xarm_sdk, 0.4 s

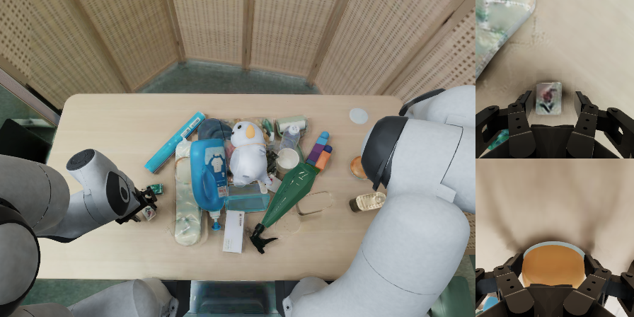R 433 -498 14, 0 48 -88, -100 -1 0, 75. L 272 286 26, -21 -16 -96, -61 79 0, 52. Camera 118 -26 905, 37 0 -93, -1 -100 0
right.set_servo_cartesian([433.3, -497.9, 14.0, -180.0, 28.9, -89.7])
right.set_gripper_position(749)
left.set_servo_cartesian([272.1, 286.2, 26.2, 180.0, -15.4, -142.1])
left.set_gripper_position(519)

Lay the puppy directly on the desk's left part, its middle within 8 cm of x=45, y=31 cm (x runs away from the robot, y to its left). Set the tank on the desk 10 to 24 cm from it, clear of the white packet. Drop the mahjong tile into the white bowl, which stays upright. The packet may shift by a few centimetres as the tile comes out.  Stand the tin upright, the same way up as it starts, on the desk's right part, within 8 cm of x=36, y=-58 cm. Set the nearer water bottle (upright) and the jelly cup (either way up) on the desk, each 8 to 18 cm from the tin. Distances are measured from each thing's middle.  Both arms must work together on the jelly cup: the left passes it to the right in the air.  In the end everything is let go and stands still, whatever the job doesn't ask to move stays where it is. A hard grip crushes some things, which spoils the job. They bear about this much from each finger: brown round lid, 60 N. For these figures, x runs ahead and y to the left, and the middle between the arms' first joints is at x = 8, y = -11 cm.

right.set_gripper_position(349)
left.set_servo_cartesian([277.1, 282.0, 23.0, 180.0, -16.1, -142.7])
left.set_gripper_position(120)
